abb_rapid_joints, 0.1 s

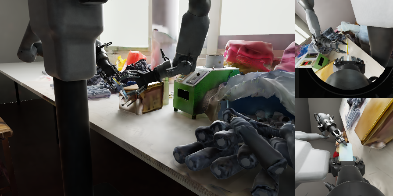R joints 33 46 -115 97 98 -24 -60, 209 -39 161, -59 72 -36, 43 -10 -90, 75. L joints 73 -40 -13 -127 7 -8 63, 227 28 162, -3 -83 -56, -84 33 -43, 40. Camera -348 -911 361, 61 75 -24, 78 -63 0
T_ROB_R: MoveAbsJ [33.0,45.8,-114.8,97.3,98.1,-24.0,-60.5], vmax, fine, tool0;
T_ROB_R: g_MoveTo 74.8;
T_ROB_L: MoveAbsJ [72.9,-40.5,-13.2,-126.6,7.0,-7.7,62.6], vmax, fine, tool0;
T_ROB_L: g_MoveTo 40.4;

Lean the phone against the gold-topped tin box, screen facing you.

T_ROB_R: MoveAbsJ [33.0,45.8,-114.8,97.3,98.2,-24.0,-60.5], vmax, fine, tool0;
T_ROB_R: g_MoveTo 34.5;
T_ROB_L: MoveAbsJ [72.6,-40.7,-12.9,-126.2,7.2,-7.9,62.6], vmax, fine, tool0;
T_ROB_L: g_MoveTo 0.0;
